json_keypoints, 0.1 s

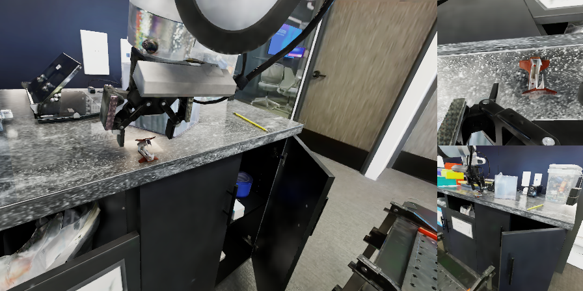R 697 359 39, 26 0 -96, 0 100 1, 88. Camera 337 503 218, 67 -62 -42, -62 -77 14
{"arm": {"points": [665.7, 358.2, 154.6, 697.1, 304.7, 38.6, 697.3, 412.9, 39.2]}}

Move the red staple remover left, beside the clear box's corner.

{"arm": {"points": [653.1, 357.7, 195.3, 683.2, 303.0, 79.4, 683.7, 411.4, 79.0]}}
